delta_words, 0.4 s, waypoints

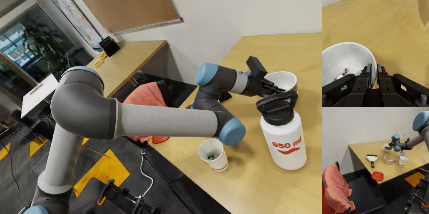R 158 543 515, 70 71 -3, -4 0 -100, 10. Camera 655, -34 56 76, 86 51 0

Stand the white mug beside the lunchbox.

R left 58 up 56 tipnear 6 ccw 23 tipleft 16 close 10
